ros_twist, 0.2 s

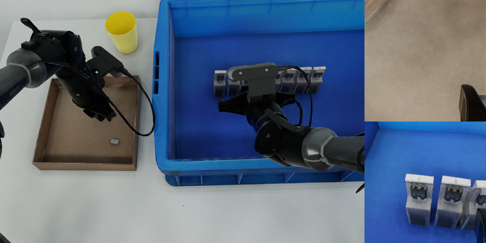R 376 -90 91, 83 9 -54, 12 -99 1, 0. L 333 233 56, -1 -3 -100, -66 -75 3, 15. Camera -19 -1 715, 45 7 -89, 3 -100 -6

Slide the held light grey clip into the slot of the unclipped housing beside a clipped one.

right_twist: {linear: {x: -0.066, y: 0.063, z: 0.039}, angular: {x: -0.10, y: -0.12, z: 0.08}}
right_gripper: {position: 0.000}
left_twist: {linear: {x: -0.003, y: -0.063, z: 0.098}, angular: {x: -0.15, y: -0.03, z: 0.50}}
left_gripper: {position: 0.012}
